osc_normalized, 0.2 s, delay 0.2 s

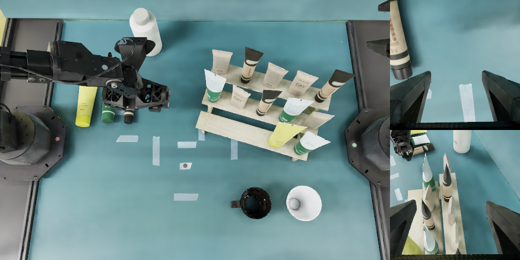R 90 -254 404, 33 80 -50, 92 -39 0, 62. L 84 147 74, 4 -12 -99, -7 -99 11, 47. Camera -173 -2 778, 27 3 -96, 2 -100 -3

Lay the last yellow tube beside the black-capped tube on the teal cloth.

[0.000, 0.000, 0.000, 0.000, 0.000, 0.000, -1.00, -0.067, -0.128, 0.034, -0.024, -0.136, -0.035, -0.78]
